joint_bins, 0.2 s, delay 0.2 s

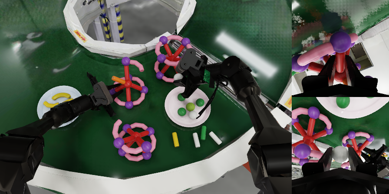R joints 2 110 -87 42 53 -77, 460 -157 140, 38 53 -76, -85 53 -5, 32. L joints -12 125 -67 64 -45 -9, 486 61 47, 58 -74 -35, 79 42 44, 17. Camera 52 -24 838, 44 -2 -90, -6 -100 -1

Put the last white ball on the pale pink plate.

122 136 140 133 121 118 50 128 128 128 128 128 128 0
